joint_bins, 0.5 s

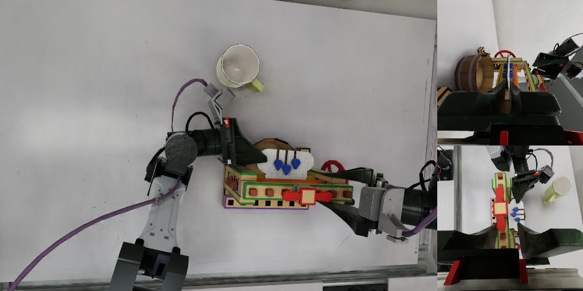R joints 17 100 94 -55 -51 -56, 349 -79 222, 5 83 -56, 100 -6 1, 47. L joints -17 133 68 68 68 -92, 403 18 117, 12 -99 0, -1 0 100, 5. Camera 449 208 702, -5 -17 -98, 4 -99 16

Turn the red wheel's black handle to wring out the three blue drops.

100 124 139 70 145 78 134 128 128 128 128 128 128 0
